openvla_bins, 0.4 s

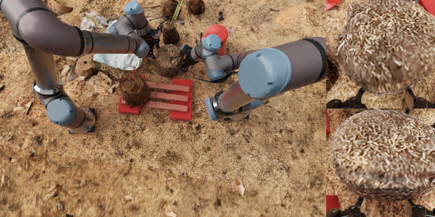R 114 -254 1071, -34 12 93, 43 -86 27, 67. L -43 -339 1095, 33 44 84, -41 86 -29, 68. Camera 978, -1 -27 -96

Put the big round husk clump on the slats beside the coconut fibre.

126 127 128 128 128 128 197 130 129 128 128 128 128 198
